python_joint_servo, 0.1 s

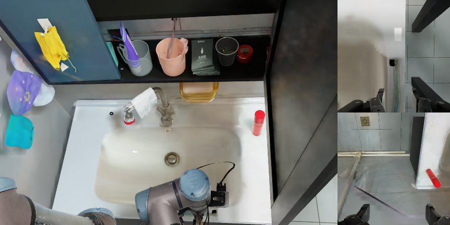R joints 44 -127 110 -94 -70 -41, 371 -367 427, 50 0 -87, 2 100 1, 88. L joints 20 -102 140 -128 -89 -158, 239 60 72, 1 3 -100, -100 1 -1, 45. Camera -1 -8 1181, 47 15 -87, 7 -99 -13
right.servo_j([0.762, -2.224, 1.917, -1.634, -1.215, -0.709])
right.gripper.move(0.088)
left.servo_j([0.355, -1.778, 2.450, -2.227, -1.557, -2.766])
left.gripper.move(0.045)

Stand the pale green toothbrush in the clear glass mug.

left.gripper.move(0.024)
